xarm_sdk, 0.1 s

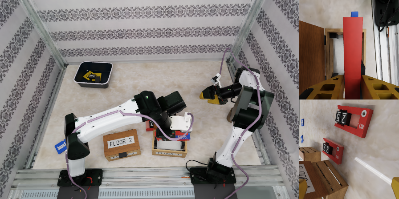R 337 -308 134, 9 78 -63, 23 -63 -74, 91. L 129 -113 208, -2 -37 -93, -100 9 -2, 16. Camera -167 -41 893, 56 2 -83, -1 -100 -3
right.set_servo_cartesian([337.0, -307.8, 134.0, -130.1, -13.5, 4.8])
right.set_gripper_position(829)
left.set_servo_cartesian([128.7, -113.2, 207.9, -179.1, -21.7, -95.4])
left.set_gripper_position(147)

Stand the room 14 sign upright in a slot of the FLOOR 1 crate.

right.set_servo_cartesian([337.1, -307.8, 134.1, -130.1, -13.5, 4.8])
left.set_servo_cartesian([127.9, -115.2, 184.4, -179.2, -19.2, -96.3])
left.set_gripper_position(1)
